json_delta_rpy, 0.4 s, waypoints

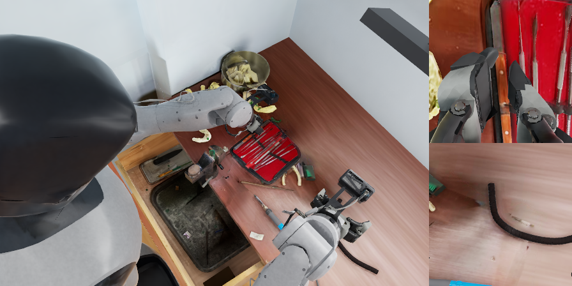R 558 -236 184, 79 14 -60, 17 -99 -1, 121. L 596 141 20, 50 1 -86, 11 -99 5, 8. Camera 139 -319 994, 27 43 -86, 85 -53 0

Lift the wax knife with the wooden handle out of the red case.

{"left": {"position": {"x": 3.1, "y": -0.4, "z": 19.8}, "rotation": {"roll": -0.5, "pitch": -0.9, "yaw": -0.5}, "grip": 0.00}}
